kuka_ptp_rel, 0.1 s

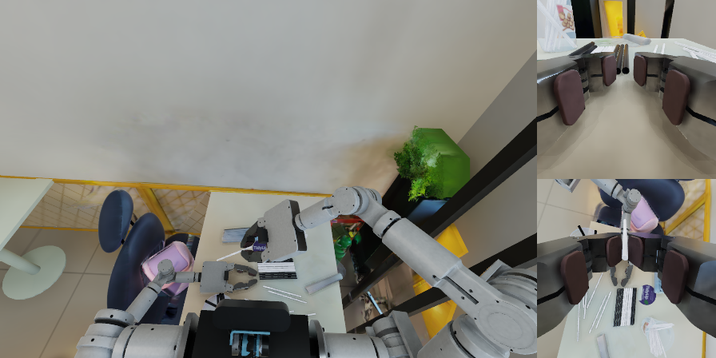R joints 70 81 123 87 13 61 -81, 300 51 512, 6 57 -82, 98 14 17, 19. L joints -82 -74 109 -93 -99 66 99, 359 20 20, 8 -99 -12, -100 -8 -4, 33. Camera -53 -19 1335, 64 0 -77, 4 -100 3

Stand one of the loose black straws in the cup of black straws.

R: GRIP(18.3)
L: GRIP(30.3)
